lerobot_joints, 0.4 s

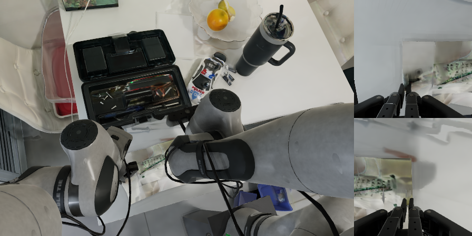R joints 27 1 -4 -166 28 158 -10, 276 -182 35, -16 12 -98, 7 -99 -13, 8. L joints -17 10 -24 -154 -26 157 -18, 267 28 36, -20 -13 -97, 2 -99 13, 8. Camera 192 12 861, 25 -24 -94, -30 -94 16
{"right_j1.pos": 26.7, "right_j2.pos": 0.6, "right_j3.pos": -4.5, "right_j4.pos": -166.1, "right_j5.pos": 27.6, "right_j6.pos": 158.2, "right_j7.pos": -9.8, "right_grip.pos": 9, "left_j1.pos": -17.0, "left_j2.pos": 9.8, "left_j3.pos": -24.1, "left_j4.pos": -154.0, "left_j5.pos": -25.6, "left_j6.pos": 156.8, "left_j7.pos": -18.1, "left_grip.pos": 9}

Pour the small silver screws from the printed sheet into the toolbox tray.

{"right_j1.pos": 26.5, "right_j2.pos": 3.4, "right_j3.pos": -4.6, "right_j4.pos": -164.5, "right_j5.pos": 28.5, "right_j6.pos": 158.9, "right_j7.pos": -8.8, "right_grip.pos": 0, "left_j1.pos": -18.2, "left_j2.pos": 12.7, "left_j3.pos": -23.0, "left_j4.pos": -151.9, "left_j5.pos": -23.3, "left_j6.pos": 157.6, "left_j7.pos": -20.9, "left_grip.pos": 0}
